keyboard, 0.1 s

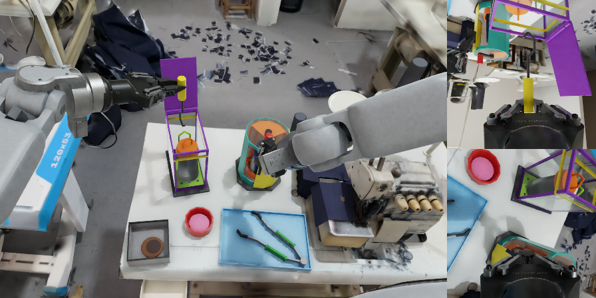R 140 701 528, -25 84 48, -39 -54 74, 0. L -60 510 590, 78 30 55, -57 0 82, 18. Camera 854, 6 78 63, 100 -8 0

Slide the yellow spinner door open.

R> d13 s2 L> x18
